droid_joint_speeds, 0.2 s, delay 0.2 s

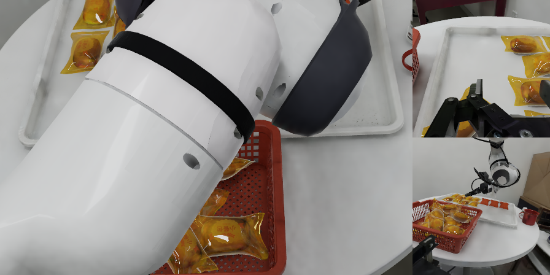R joints -26 71 24 -66 35 108 50, 692 76 119, -7 88 -48, 99 10 3, 73. Camera -97 -209 855, 61 21 -76, 19 -97 -12

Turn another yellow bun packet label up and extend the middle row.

[0.90, -0.40, -0.63, -0.43, -0.66, 0.70, 0.90, 0.18]
